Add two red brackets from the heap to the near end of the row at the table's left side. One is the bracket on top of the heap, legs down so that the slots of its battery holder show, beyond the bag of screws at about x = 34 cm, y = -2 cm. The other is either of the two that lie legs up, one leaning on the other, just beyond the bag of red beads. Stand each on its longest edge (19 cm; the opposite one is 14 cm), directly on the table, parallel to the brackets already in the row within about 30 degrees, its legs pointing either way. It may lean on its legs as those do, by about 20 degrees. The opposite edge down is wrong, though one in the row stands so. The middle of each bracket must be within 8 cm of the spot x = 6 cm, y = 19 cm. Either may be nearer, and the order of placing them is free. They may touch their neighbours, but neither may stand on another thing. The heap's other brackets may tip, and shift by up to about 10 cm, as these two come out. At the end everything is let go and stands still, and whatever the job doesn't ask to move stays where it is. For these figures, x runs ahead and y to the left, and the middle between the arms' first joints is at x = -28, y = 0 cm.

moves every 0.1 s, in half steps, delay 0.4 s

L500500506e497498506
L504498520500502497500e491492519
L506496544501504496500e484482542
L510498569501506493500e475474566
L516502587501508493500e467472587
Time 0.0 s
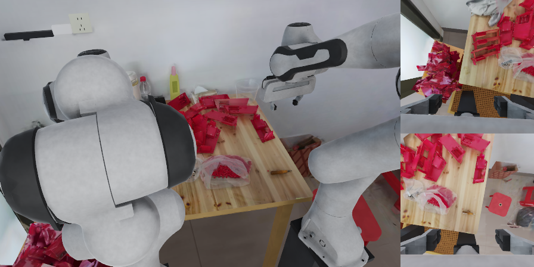C539 R571646475502600498594499534078e610560368 L429646421501600500594500535078e468560314

L522508604501510490500e464474602
L528514618501510487500e462480617
L536526627502510486500e463488631
L542538635502510486500e463500639
L552552636501510484500e467514643
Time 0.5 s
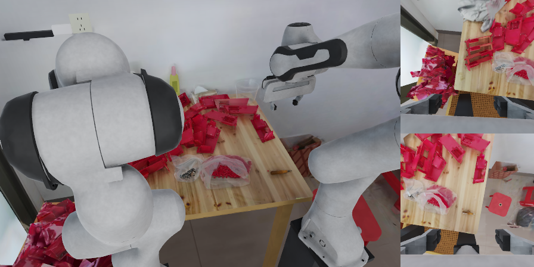C539 R571646475502600498594499534078e610560368 L431646436505600500595495530078e463556328

L558566636502510483500e470528649
L563578633502508483500e476544646
L570588623501508482500e483556638
L573594612501506482500e488566629
L570596601502504483500e492574617
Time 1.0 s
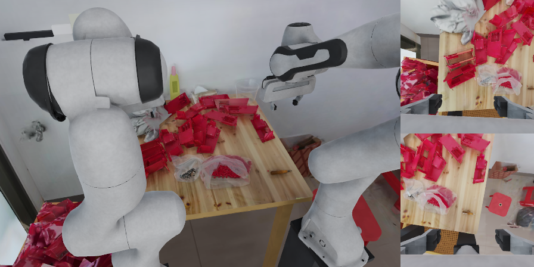C539 R571646475502600498594499534078e610560368 L442656469518598500596482520078e454556361

L566596585501504484500e496576599
L563590568501502484500e501574585
L555582555501500487500e502568569
L544570540501500490500e504558552
L533550530501500493500e503544538
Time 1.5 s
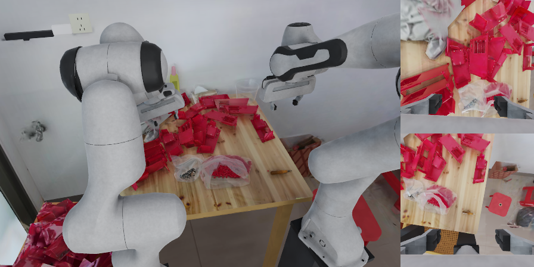C539 R571646475502600498594499534078e610560368 L461680497533594500593467515078e450571393

L516528518e502526521
L505508507e502510507
hold
hold
hold
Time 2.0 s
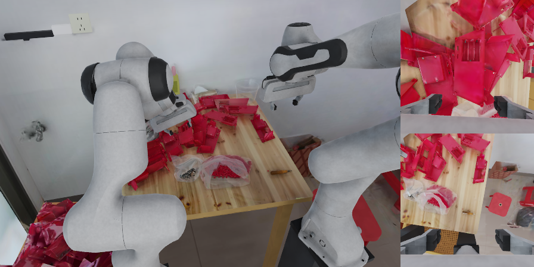C539 R571646475502600498594499534078e610560368 L473698507541591499590459514078e451586409

hold
L511526499501500501500
L523550499504498504500
L527560500506498505500
L524548500506498503500
L511528502
L509524502
L507516501
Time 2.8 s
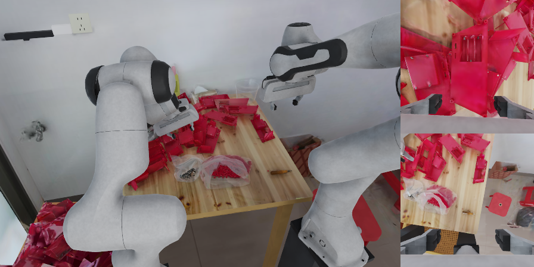C539 R571646475502600498594499534078e610560368 L476705508540592501591460514078e452589411

L506508503
L503504503500500500495
L501504501500500500495
L501502501500500500491
L501502501500500500495
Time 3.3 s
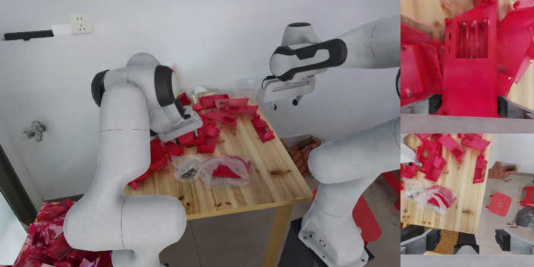C539 R571646475502600498594499534078e610560368 L479712508539592503591461514077e454593413

L501502501500500500495
L496484502500500500495
L490464499500500500506
L483440495
L480430490
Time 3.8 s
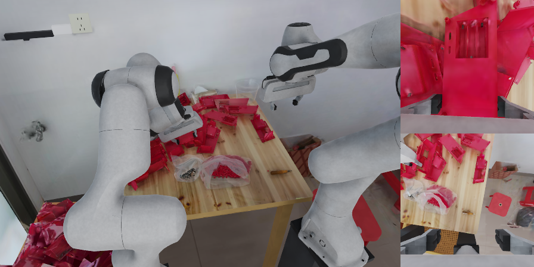C539 R571646475502600498594499534078e610560368 L479712508539592503591461514072e454592413

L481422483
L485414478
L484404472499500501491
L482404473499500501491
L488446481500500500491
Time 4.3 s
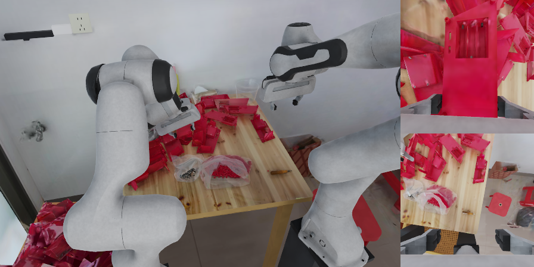C539 R571646475502600498594499534078e610560368 L476700507540592504591460513065e453586408

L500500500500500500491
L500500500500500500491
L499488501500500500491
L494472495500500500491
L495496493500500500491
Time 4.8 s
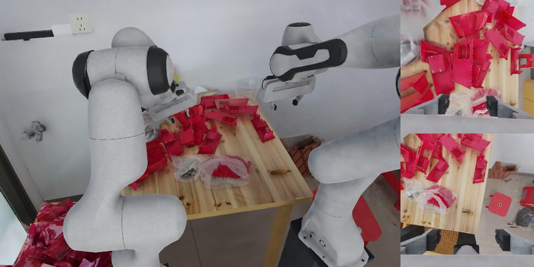C539 R571646475502600498594499534078e610560368 L473681503539592504591461513044e453574398

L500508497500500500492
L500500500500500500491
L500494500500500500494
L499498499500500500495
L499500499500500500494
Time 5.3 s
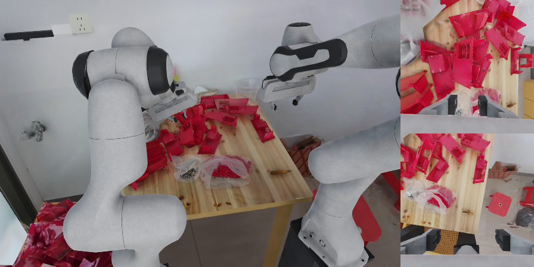C539 R571646475502600498594499534078e610560368 L473680503539592503591460513022e453574398

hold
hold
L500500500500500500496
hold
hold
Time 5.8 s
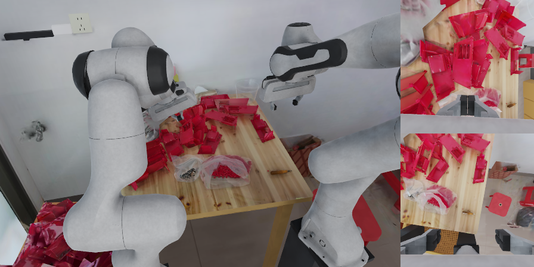C539 R571646475502600498594499534078e610560368 L473680503540592504591460513002e453574398

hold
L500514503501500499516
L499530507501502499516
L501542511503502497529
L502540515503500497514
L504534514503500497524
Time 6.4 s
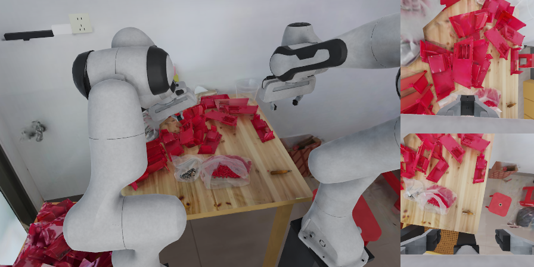C539 R571646475502600498594499534078e610560368 L473680503540592504591460513001e453575398

L501534511501500496515
L501534511501500496524
L501528511503502497515
L502522510501502499509
L502512507
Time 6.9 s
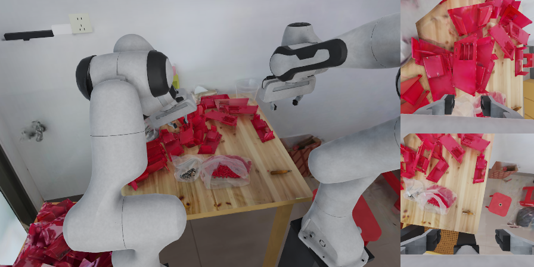C539 R571646475502600498594499534078e610560368 L473690505541591504590459512043e452579403

L499510507501500499515
L500510506501500499516
L502516507501500499508
L502518507
L502516507
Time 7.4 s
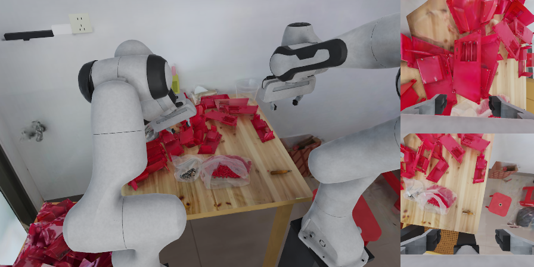C539 R571646475502600498594499534078e610560368 L473695506543590504590457511066e451583406

L502508504
L502504504
hold
hold
hold
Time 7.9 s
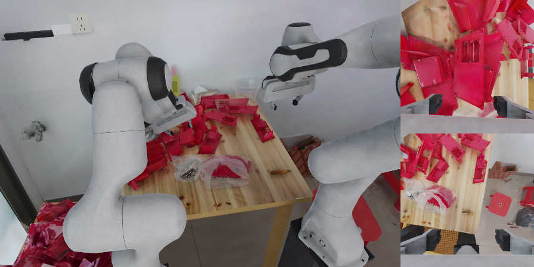C539 R571646475502600498594499534078e610560368 L473699507543590505589457510077e450585408

L513524504
L523546505501500499500
L527558506
L523548505
L516528503
L513522504
L507516504
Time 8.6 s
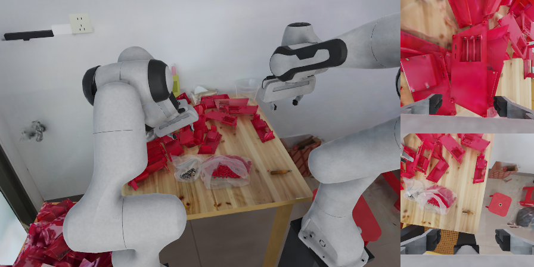C539 R571646475502600498594499534078e610560368 L476705508544590505589456510077e451588410

L506512503
L504510501
L504508501
L504508501501500499495
L504508501500500497495
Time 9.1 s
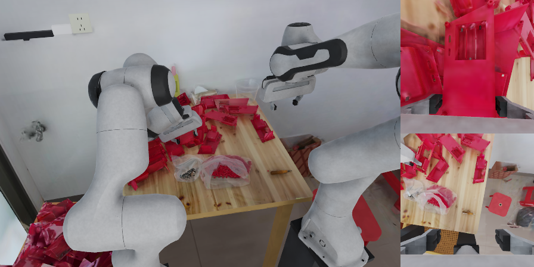C539 R571646475502600498594499534078e610560368 L479711508544590505589456510077e452593414

L503508500499500499490
L503508500500500500490
L503508500500500500495
L501508499500500500495
L497496497500500500495
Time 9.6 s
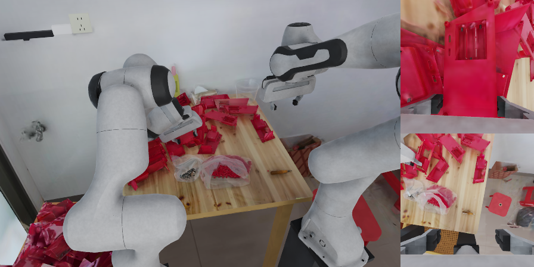C539 R571646475502600498594499534078e610560368 L479711508545589506589455510072e452593414

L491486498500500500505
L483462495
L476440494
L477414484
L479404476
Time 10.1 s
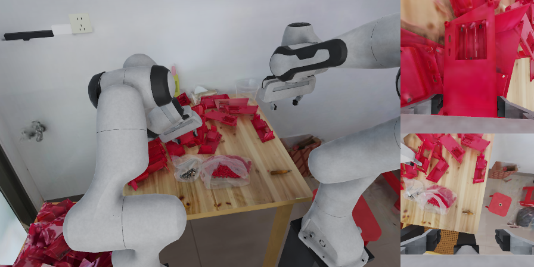C539 R571646475502600498594499534078e610560368 L479711509545589506589455510072e451592413

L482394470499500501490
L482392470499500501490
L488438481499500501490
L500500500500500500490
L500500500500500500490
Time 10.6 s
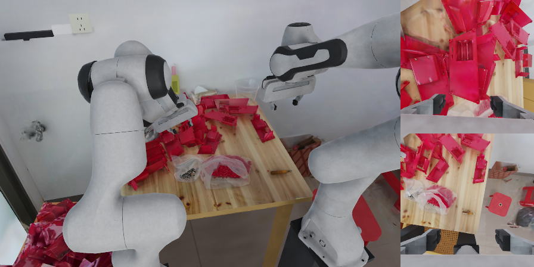C539 R571646475502600498594499534078e610560368 L475693506545589506588454510060e450583406

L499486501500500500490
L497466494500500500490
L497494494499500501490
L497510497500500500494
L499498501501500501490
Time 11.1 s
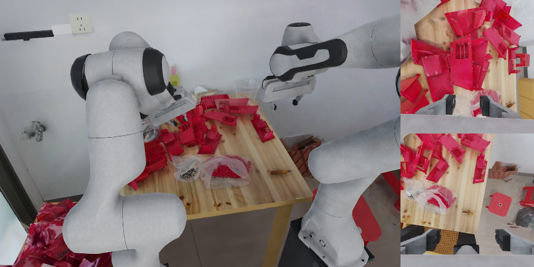C539 R571646475502600498594499534078e610560368 L473683504545589506588454510034e450576400

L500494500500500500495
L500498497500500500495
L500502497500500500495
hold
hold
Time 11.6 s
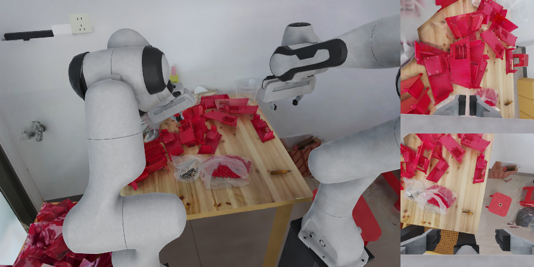C539 R571646475502600498594499534078e610560368 L473681503545589506588454509006e450575398

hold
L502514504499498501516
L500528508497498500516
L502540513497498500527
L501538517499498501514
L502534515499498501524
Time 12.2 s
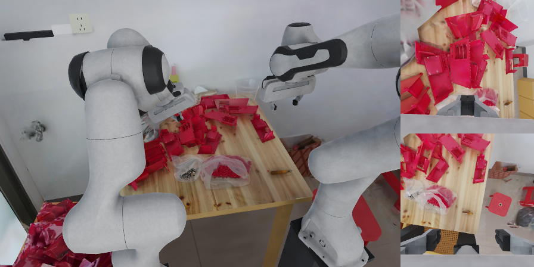C539 R571646475502600498594499534078e610560368 L473681503545589506588454510002e450575398

L504534514497496500515
L499522510497498500508
L499520510500498500515
L500516508500498500515
L503524508499498501508
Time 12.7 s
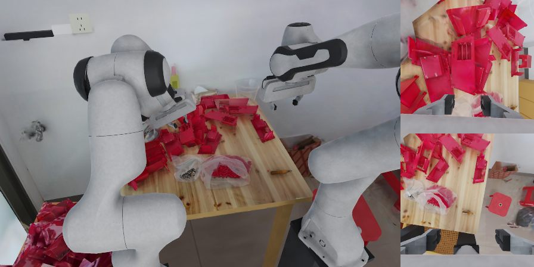C539 R571646475502600498594499534078e610560368 L473690505545589505588455513043e450579403

L502516507
L502510507499500501517
L500510506500500500518
L500516506500498500508
L499516507
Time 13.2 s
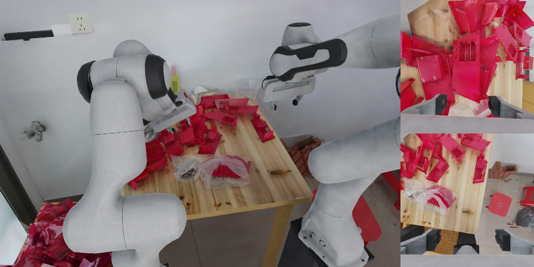C539 R571646475502600498594499534078e610560368 L473695507545589505588455514061e450583406

L502514507497498500500
L502510507
L502504504
hold
hold
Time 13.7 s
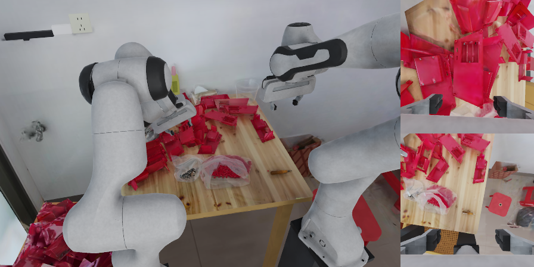C539 R571646475502600498594499534078e610560368 L473698508544589505588455515076e450585408

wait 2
L509520502499502499500
L517538505498502496500
L517544508498502496500
L515532508500500494500
L512518505
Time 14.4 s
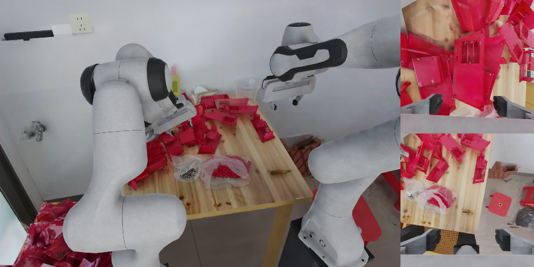C539 R571646475502600498594499534078e610560368 L474699508545589504588455516076e450587409

L513518504
L510518504
L509514505
L507512504
L507514504
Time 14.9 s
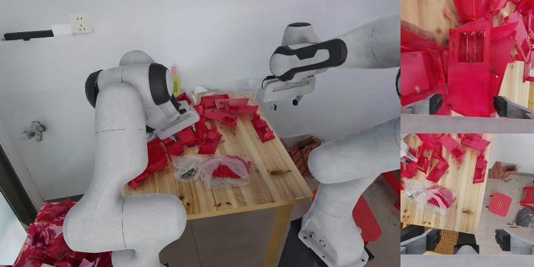C539 R571646475502600498594499534078e610560368 L477707509547588502587453516076e451592413

L507514504
L506508503
L506510503
L504508501500500497495
L504506501500500497495
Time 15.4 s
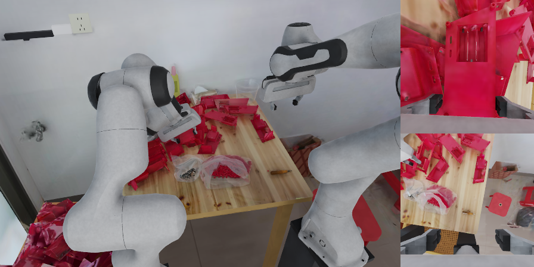C539 R571646475502600498594499534078e610560368 L479710509547588502587453516076e451594414

L501506501501500499491
L501504501500500500491
L501504501500500500495
L501504501500500500495
L501504501500500500495
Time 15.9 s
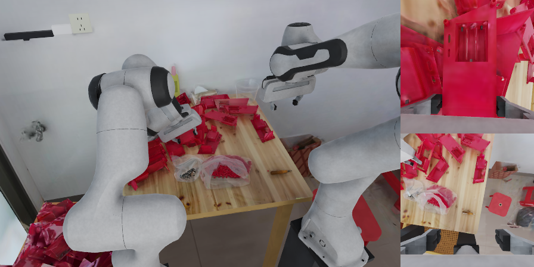C539 R571646475502600498594499534078e610560368 L480711509547588502587453516073e451595415

L501504501500500500506
L501504501
L501504501
L501504501
L501504501
L501504501
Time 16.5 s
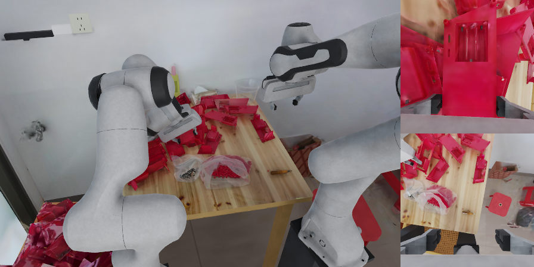C539 R571646475502600498594499534078e610560368 L480711510547588502587453516072e451595415

L501504501
L501504501
L501504501
L501504501
L501504501
L501504501
L497496500
L494486500
L489478501
L486472498
L490482496
L497494497
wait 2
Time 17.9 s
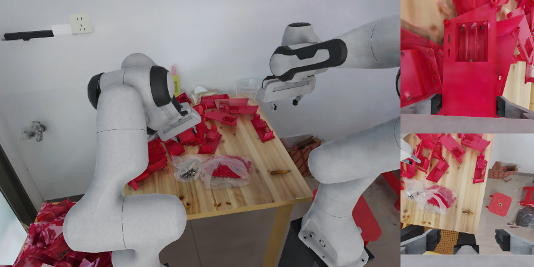C539 R571646475502600498594499534078e610560368 L479709510548588502587453516072e451594414

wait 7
R486512512496490513500 L491482498
R473526524493482526500 L486466498
R466536534492480533493 L483442492
R468534533494480530493 L487436485
R466526529497482530495 L489434479
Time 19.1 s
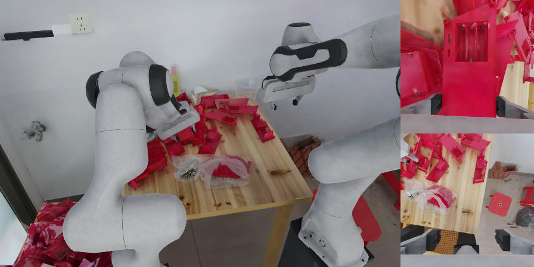C539 R570646475501600498593500536078e610560370 L478707510547588502587453516072e450592413

R467528530499484528500 L489434479
R481518521498492517500 L492460488
R481518521499492516500 L490466475503506506500
R476518521502490521500 L487466461506512514500
R478522521501492517500 L488464462506508511500
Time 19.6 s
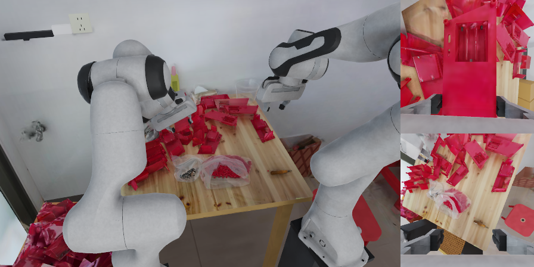C539 R563654482476597492582525551068e611556383 L474692507547588502587453516072e450583406

R479526524502492515495 L486476455508512515500
R470520527505490521495 L483500447511520524500
R468530533507492525492 L480500433514522529500
R469538534507494522500 L485492433516522528500
R465532533508494521495 L481500434514522529500
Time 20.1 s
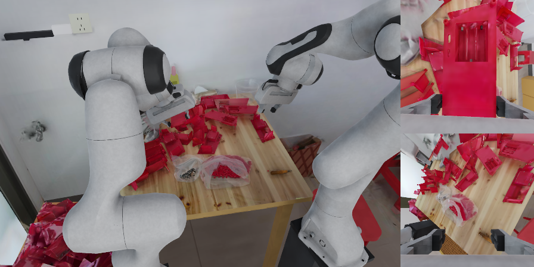C539 R558660487462592489573537557065e609554395 L471681500541591503591459508072e451573396

R468530533509494519500 L479504437514522529500
R469530534509496517500 L480502436514522529500
R469530534511498515500 L479500437513522528500
R469532534513498512495 L476504437513522528500
R470532533515500513495 L474506442516522528500
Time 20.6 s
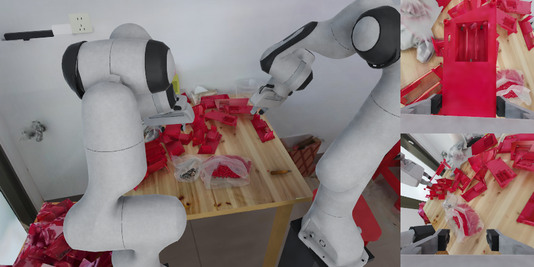C539 R549667494446584491561546565052e602554407 L466681484518598508597483485072e455564384

R468532533515500511492 L473510440516522528500
R468532533516500509500 L472512439516522528500
R468534533516502503495 L470510446514520526500
R480520519509502502500 L480506468509512517500
R481520521510502501500 L480508468511512518500
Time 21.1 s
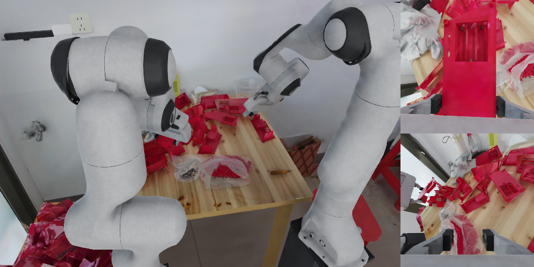C539 R542675502436577499553546571042e591557418 L460682468496598518592511463072e457559372

R477520528514502502500 L472514459511520524500
R469536534518502501500 L460522440516524530500
R466538531517502499494 L453526433517526532500
R469532534518504498494 L450528433520528534500
R483518519510502498500 L462522452515522525500
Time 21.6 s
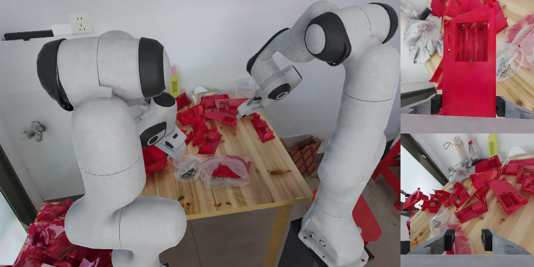C539 R536680509433574508552539576038e583560425 L454685457481594529582531452072e455557366

R481520518510502495500 L459524450517524526500
R477522525514502494500 L455526448516524528500
R480520522513502495500 L474518466509514517500
R478526518508502494494 L483530480508510510500
R484520523512502492494 L480544490508512512500
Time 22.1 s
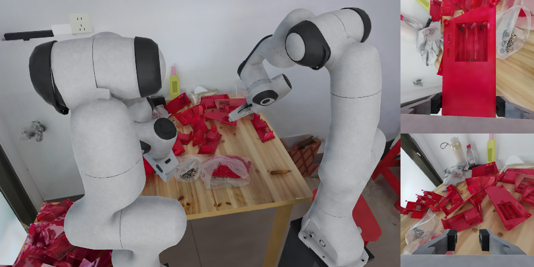C539 R529688515435573518554529579031e574565431 L446690445468585542563553443072e453556365

R483520522511502494500 L481550483506510511500
R480524517510502492500 L496546496503504506500
R487516518510500492500 L498534511
R485514519510502492500 L493542510
R485516513507500495500 L496540507
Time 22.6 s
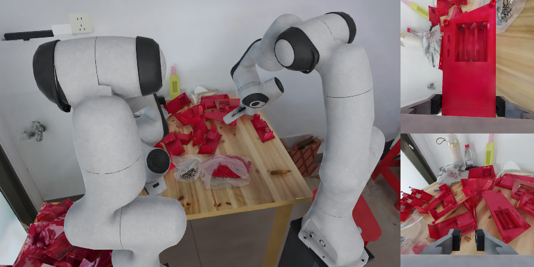C539 R524693521439575527556517581022e568569434 L438698436462575554546566441072e453557368

R492510509 L500520508
R493508510506500497493 L499512504
R492510512505502494493 L500510503
R488514511505502494500 L500514500
R488514508504500496506 L501514501
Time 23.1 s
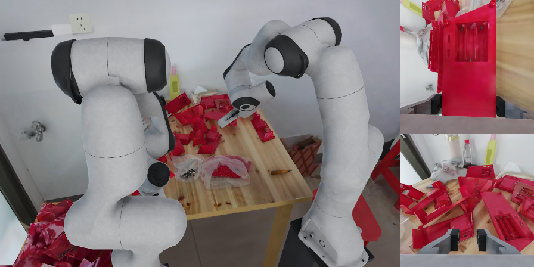C539 R520697524443576532557508582024e562574437 L437708437461574555545567441072e453562380

R493510510504500496500 L500512503
R495510512505500494500 L500510503
R492508509504500496500 L500510503
R494506503 L500506503
L500504503
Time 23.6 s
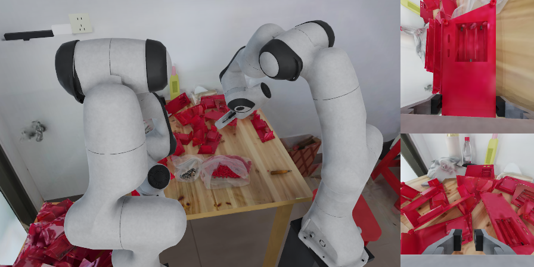C539 R518699526446576535557503582017e559576438 L437710437461574555545567441072e454564383

hold
hold
hold
hold
R489520509 L500502500500500500514
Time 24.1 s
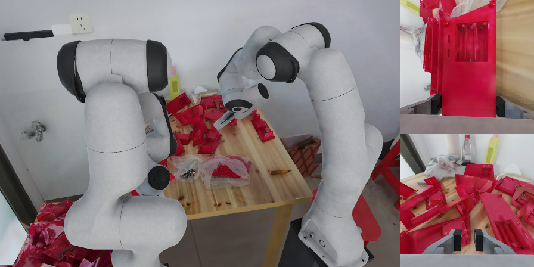C539 R517700528448577537557500582017e557578439 L437711438461574555545567441072e454564384

R478540515 L500502500500500500506
R471552520 L500502500500500500505
R473548518501502499500
R480528517 L504498496
R484522512 L507498490
R488518511 L509498487
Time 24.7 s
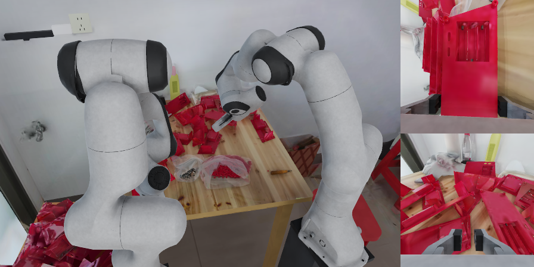C539 R515706529448577536557500582017e554582440 L437712438461574555545567441077e453565385

R488518511 L506498487
R492512506 L506492484
R494506503 L506484481
R499500501500500503495 L493458481
R500500503501500501495 L479440481
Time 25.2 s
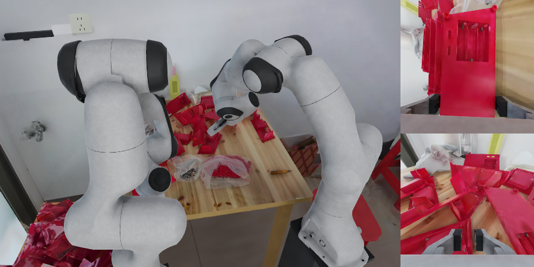C539 R510713533448577537558499582017e549590444 L438712436462574555545567441077e454564383

R501500501500500500492 L474442481
R501500501500500500495 L468448482
R500500500500500500495 L465452485
L461448486
R516496501500506500500 L457446485
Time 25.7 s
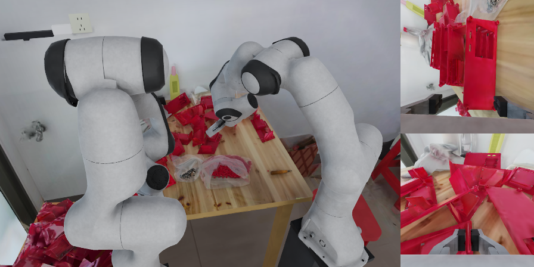C539 R509714533448577538558499582008e549591445 L436703432461574555545567441077e453559373

R531494501500510500500 L455448487
R540492501500512500500 L453450487
R537492498500514500500 L453446487
R535494497500516500500 L456448489
R534496496500514500500 L456448489
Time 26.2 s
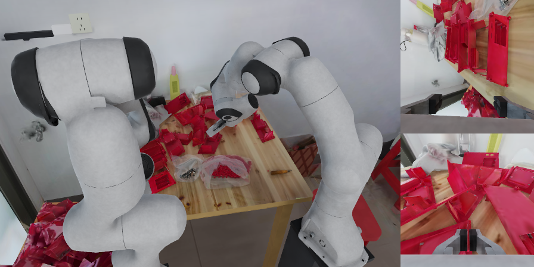C539 R511714534449577539560499580002e549591445 L426691429461574555545568441077e451555355

R532496497500518500500 L453448490
R532498494500522500500 L454448488
R528498490501524499500 L456448489
R526500489501524501500 L456450489
R526500492501524501500 L454448491
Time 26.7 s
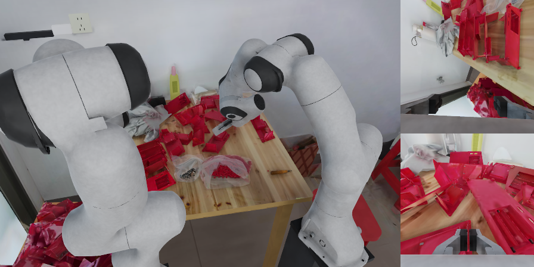C539 R521713534455577545570500571002e550589444 L414677427461574555545568441077e451554341

R525502493501524499500 L456448489e502504474
R525504490501528499500 L474470493e498502479
R524504489501530499500 L496492496
R518504492501520499500 L509506502
R513500498500510500500e473512476 L506502505
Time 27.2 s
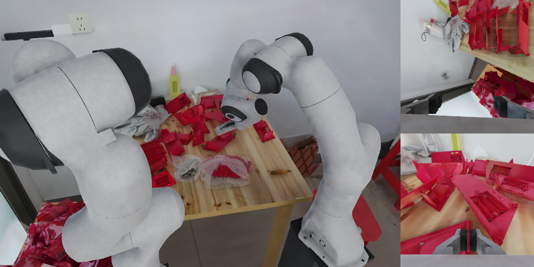C539 R528713532465577554584500554002e549588441 L401664424461574555545567441077e453554334

R507498501500504500508e481508483
R501500499500500500508
R497500497500500500506
R504498504
hold
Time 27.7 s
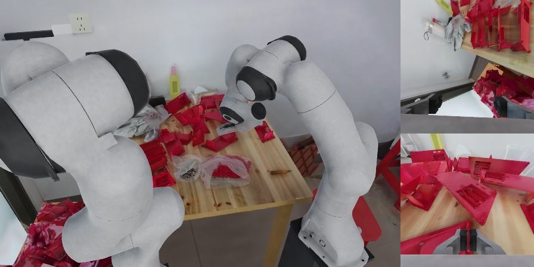C539 R533714530476577559592500538003e544590438 L399662423461574555545567441077e453555332

hold
R497496492504494504514
R495492485509486505514
R498492479510482507522
R499492480509484505512e484492464
